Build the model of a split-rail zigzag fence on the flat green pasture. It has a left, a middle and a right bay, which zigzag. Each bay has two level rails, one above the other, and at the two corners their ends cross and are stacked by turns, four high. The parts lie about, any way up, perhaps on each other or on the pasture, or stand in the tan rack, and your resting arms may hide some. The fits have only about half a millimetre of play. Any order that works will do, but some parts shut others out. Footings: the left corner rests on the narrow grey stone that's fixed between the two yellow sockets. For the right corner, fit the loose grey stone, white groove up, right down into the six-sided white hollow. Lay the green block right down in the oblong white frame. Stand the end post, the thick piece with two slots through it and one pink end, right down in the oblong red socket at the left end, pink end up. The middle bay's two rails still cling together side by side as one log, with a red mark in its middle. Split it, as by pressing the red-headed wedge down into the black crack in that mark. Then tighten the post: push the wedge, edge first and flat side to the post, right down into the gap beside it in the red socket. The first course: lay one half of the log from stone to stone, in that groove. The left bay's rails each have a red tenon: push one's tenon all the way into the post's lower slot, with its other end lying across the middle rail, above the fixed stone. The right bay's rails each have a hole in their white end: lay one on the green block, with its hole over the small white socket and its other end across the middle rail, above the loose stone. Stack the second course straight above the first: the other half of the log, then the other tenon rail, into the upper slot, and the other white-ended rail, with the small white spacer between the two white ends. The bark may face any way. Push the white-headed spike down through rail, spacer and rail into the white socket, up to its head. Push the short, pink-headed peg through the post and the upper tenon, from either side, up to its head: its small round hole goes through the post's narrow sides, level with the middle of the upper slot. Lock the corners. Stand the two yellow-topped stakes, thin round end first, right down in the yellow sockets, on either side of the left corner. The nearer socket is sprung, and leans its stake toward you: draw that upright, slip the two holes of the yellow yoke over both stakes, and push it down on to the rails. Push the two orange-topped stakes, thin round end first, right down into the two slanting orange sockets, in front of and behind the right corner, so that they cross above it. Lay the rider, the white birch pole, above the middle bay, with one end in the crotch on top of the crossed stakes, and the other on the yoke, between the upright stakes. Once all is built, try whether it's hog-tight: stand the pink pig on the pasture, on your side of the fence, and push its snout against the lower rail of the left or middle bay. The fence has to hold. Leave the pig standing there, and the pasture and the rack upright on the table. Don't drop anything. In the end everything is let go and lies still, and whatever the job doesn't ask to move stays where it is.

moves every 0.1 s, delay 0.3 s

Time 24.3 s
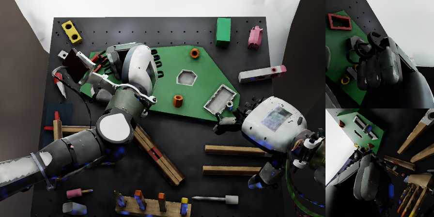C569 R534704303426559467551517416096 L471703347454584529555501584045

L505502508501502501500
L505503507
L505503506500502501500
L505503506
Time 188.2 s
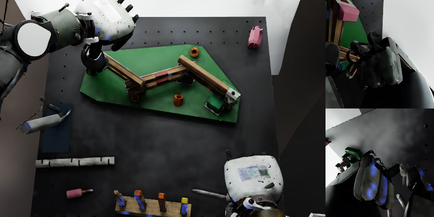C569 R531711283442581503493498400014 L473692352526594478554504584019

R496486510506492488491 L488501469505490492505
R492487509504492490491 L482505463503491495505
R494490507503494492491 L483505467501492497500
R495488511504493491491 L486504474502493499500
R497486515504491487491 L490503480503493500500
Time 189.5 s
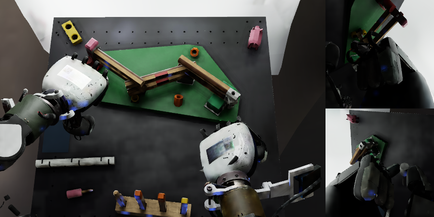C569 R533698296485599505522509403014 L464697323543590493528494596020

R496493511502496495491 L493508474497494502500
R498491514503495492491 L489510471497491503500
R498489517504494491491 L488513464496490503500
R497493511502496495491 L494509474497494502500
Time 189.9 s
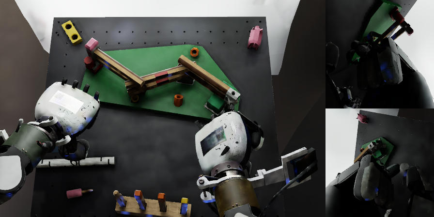C569 R533694300494599509528510405014 L462700313543590494519498598021

R497493512502496494491 L494510475497493503500
R498490516503494490491 L492513471496490503500
R497490517503494491491 L491514469495490503500
R497488520504493490491 L495515471496490503500
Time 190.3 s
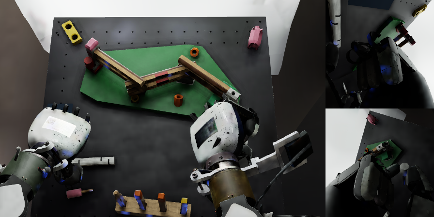C569 R533690305506599512537509408014 L457704302541591496506502600022

R498486524505492486491 L496515476497488504500
R498485525505491485491 L498514480497490503500
R497486525505491486491 L503512483497493502500
R497488524505491486491 L503508490498497501500
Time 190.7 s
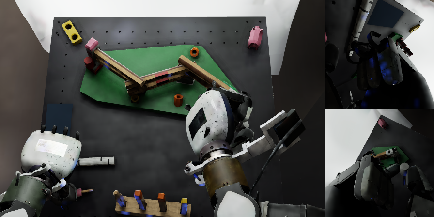C569 R533686312521596518547506412014 L453708293537593498490506599022

R498490522505492486491 L503504496
R498494514503495492491 L502502498
R498496512503495492491
R499495513504493490491
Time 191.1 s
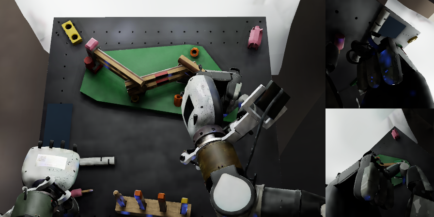C569 R534680321539588528559499419014 L453712288535594499481508598022

R499496512503494491491
R500499509502495491491
R501499509503495491491
R500500508503495492491
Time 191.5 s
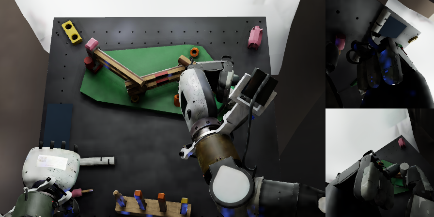C569 R533677327547581536566495425013 L453712288535594499481508598022

R499500507502496493491
R500501507503495491491
R500502508504493488491
R500504505502494490491
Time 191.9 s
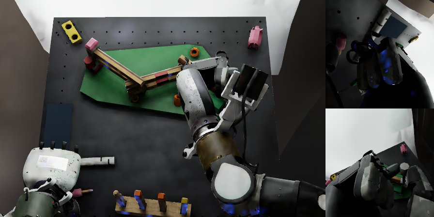C569 R533676330554573542570490429013 L453712288535594498481509598022

R500504502500498496491
hold
hold
hold
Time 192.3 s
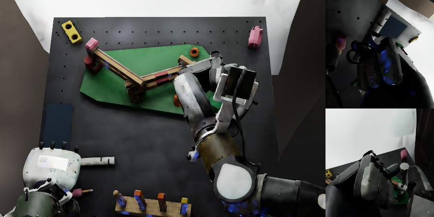C569 R533676332559564549573483434013 L453712288535594498481509598022

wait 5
R499503500
R498507500
R497510500
R498511500
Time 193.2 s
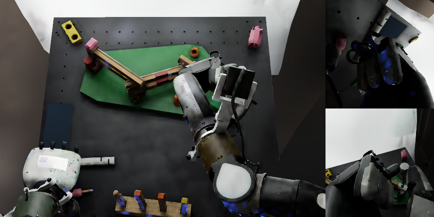C569 R533676332559564549573483434013 L453712288535594498481509598022

R499506500
R500505499
R501506499
R501507499
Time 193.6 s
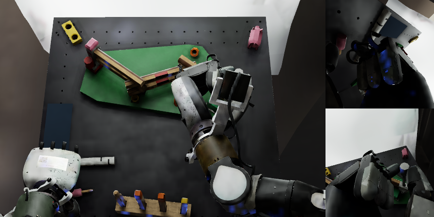C569 R532680332559564549574482435013 L453712288535594498481509598022

R500507500
R500507500
R500507500
R500504500
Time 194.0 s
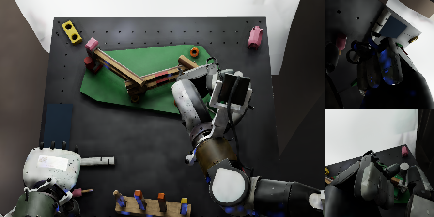C569 R532682332559564549573482434013 L453712288535594498481509598022

hold
hold
hold
R500504500
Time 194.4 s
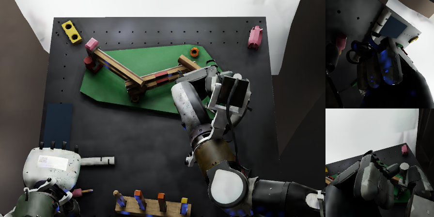C569 R532684332559564549573482435013 L453712288535594498481509598022

R499508501
R499510500
R500509500
R500507500
R501507500
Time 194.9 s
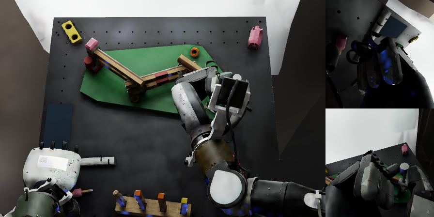C569 R532685332559564549573482434013 L453712288535594498481509598022

R500508500
R500507500
R500504500
hold
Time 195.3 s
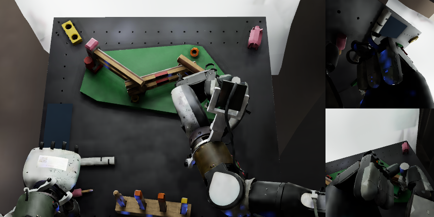C569 R532688332559564549573482434013 L453712288535594498481509598022

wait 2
R501504499
R501508499501500502491
R501510499
R501509499
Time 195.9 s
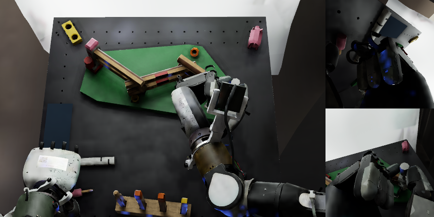C569 R532690332559564549573482434013 L453712288535594498481509598022

R500507499
R500507499
R500508499
R500508499
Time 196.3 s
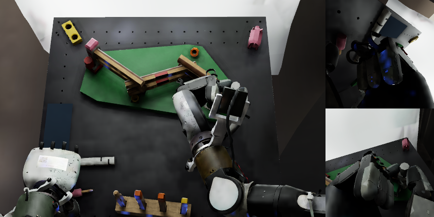C569 R533692332558564550574484434013 L453712288535594498481509598022

R499505499
R499502499
hold
hold
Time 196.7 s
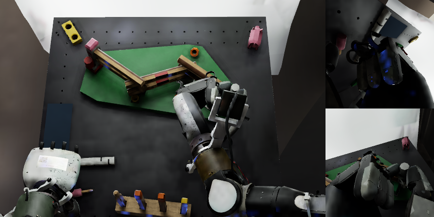C569 R533695332558564550574484434013 L453712288535594498481509598022

hold
R499501500499500500507 L500504501
L500508502501501500500
R500499500 L501511501
R501497500501500500500 L499512500
R501497500 L500512500
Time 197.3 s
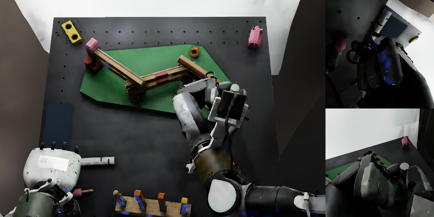C569 R533695332559564550574484434013 L453713288535594499482508598022

R501498501 L500511500
R501499500501500500517 L499507501500500500495
R501499500501500500517 L499506502499500500495
R501499501500500499509 L499506501498500500493
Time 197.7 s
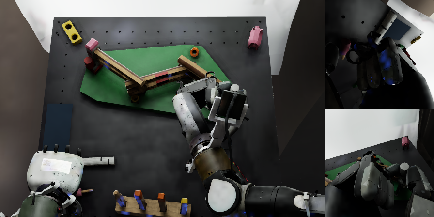C569 R533695332559564550573484434013 L453716287535594499482507598022

R500498501500500499507 L500506501498500500493
R500499501500500500506 L500505501498499500493
R501500500500500500505 L500505500498499500494
R501499500500500500505 L500505499499500500495
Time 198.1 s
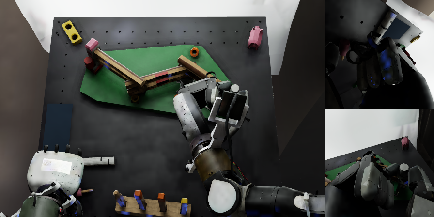C569 R533695332559564550573485434018 L453716288534594501483506598020

R500499500500500500505 L500504498499500500495
L499504498498500500495
L499504498498500500495
L499504498499500500495
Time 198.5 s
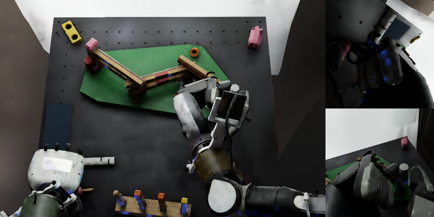C569 R533695332559563550573484434019 L453717289534594501482506598012

L499504498499500500495
R499495500 L500497498498500500507
R499490501 L499490498
R499482501 L500484499
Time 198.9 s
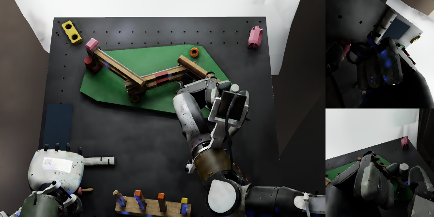C569 R533695332559564550573484434020 L454717289534594501483506598012

R502476501 L500479501
R502483501 L500483503
R503492501 L499490503
R502498500 L499496501
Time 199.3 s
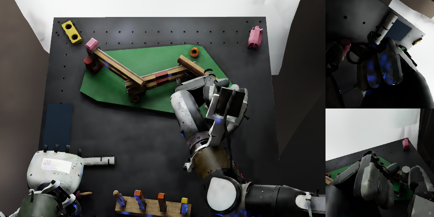C569 R532691332559564550574484434020 L453715287534594497483510598012

L500497501
L500497501
L500497501
L500498501
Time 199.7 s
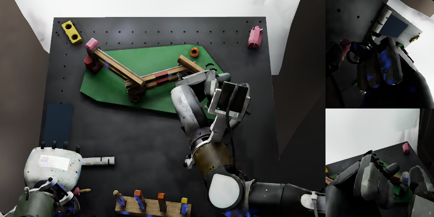C569 R532687332558564550574485434020 L453712288534594498482509598012

hold
hold
hold
R499498497498503506500 L499492513500493500490
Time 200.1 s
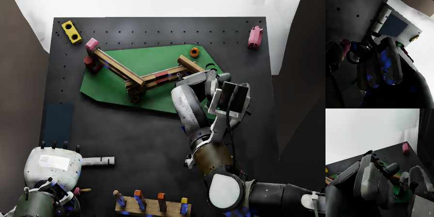C569 R532687332558564550574485434020 L453712288535594498483509598012

R498495494496506512500 L499484526500485500493
R498493495497505511500 L501484527503487499493
R497491495498504509500 L503487531503490499493
R498494492497505510500 L501490533501489500493
R497494491497505511500 L502489541501487499493
R498494494498503507500 L502492531502492499493
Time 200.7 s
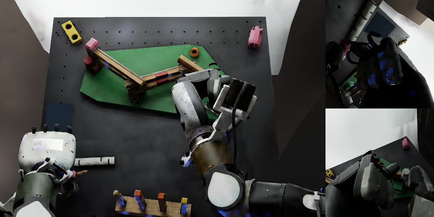C569 R531686330553573544571490430020 L452707295533594503468508594012

R498495493498504507500 L503493530502493499493
R497495490497505510500 L501494533500491500493
R496494488497505511500 L501492540501489500493
R497495492498503507500 L502494531501493499493
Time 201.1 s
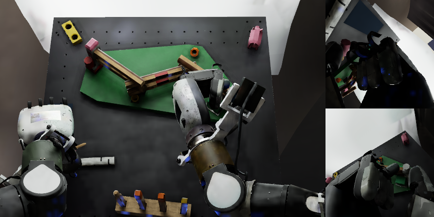C569 R531685327546580538568496427020 L452703306533594508456508589012

R498495491498503507500 L502496529501493499493
R497496488497505510500 L501496533500491500493
R496495486497505511500 L501494540501489500493
R497495490498503507500 L503496530501492500493
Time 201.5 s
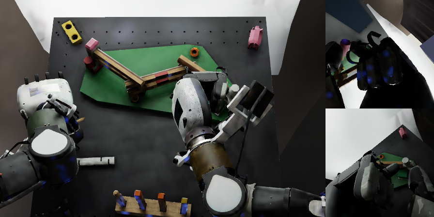C569 R529683323537587532564501423020 L452701318532594512446508584012

R497495489498504508500 L504498529500492500493
R496496485497506511500 L503499533500490500493
R495495484496505511500 L503497539501489500493
R493494480496506513500 L505499535501488500493
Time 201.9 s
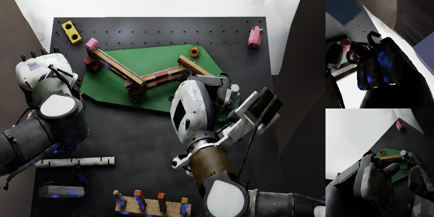C569 R528682318528592527558506419020 L451699330529594516436507577012

R493494476495508516500 L507502531500488500493
R492494473495508517500 L508504523500491500493
R492494473495508517500 L508503518500493500493
R492494473495508516500 L506502509500496500493
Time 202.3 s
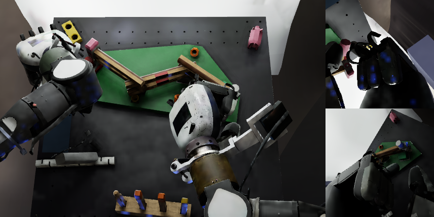C569 R526681311512597519549511413020 L451698342526594520425507566012

R492494473495507516500 L504501504
R491495474495507517496 L503501501
R492496474494508517500
R493497475494508516500
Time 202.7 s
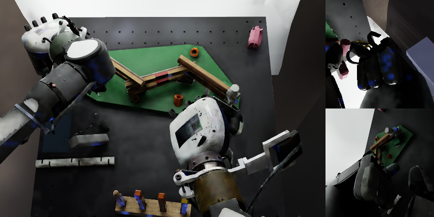C569 R522680301490599511535514407020 L453699348525594522421507560012

R492498476495508516500
R492499477495508516500
R493500478495508516500
R493501480495508516500
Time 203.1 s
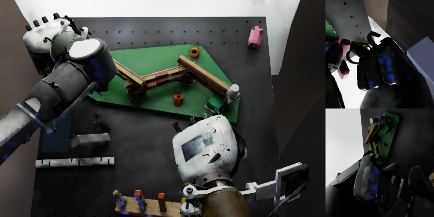C569 R518679292470595506523514404020 L453699348525594522420507560012

R495502483495507515500
R497501489496504509500
R499502492497504508500
R496503493497505510500
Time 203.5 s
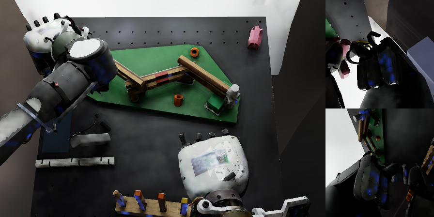C569 R514679282445583505506510401020 L453699348525594522420507560012

R498504493497504509500
R499503495497503506500
R499503496497504507500
R497504496497505509500
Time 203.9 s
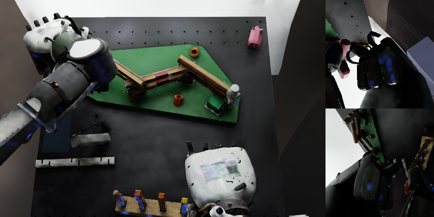C569 R512680279434575505499505400020 L453699348525594522420507560012

R497505495497505509500
R499504497497503506500
R500503498
hold
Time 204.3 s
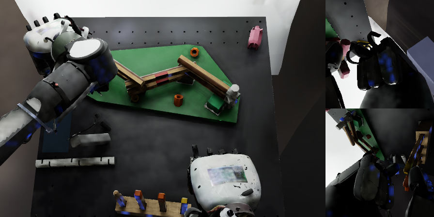C569 R511681277426567507492501400020 L453699348525594522420507560012

hold
hold
hold
L502500503
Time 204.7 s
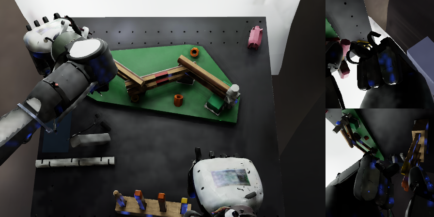C569 R510682276424564506490498400020 L453699348525594522420507560012

L504500506
L504500505
L505500505
L506499505
L505499505
L506499505
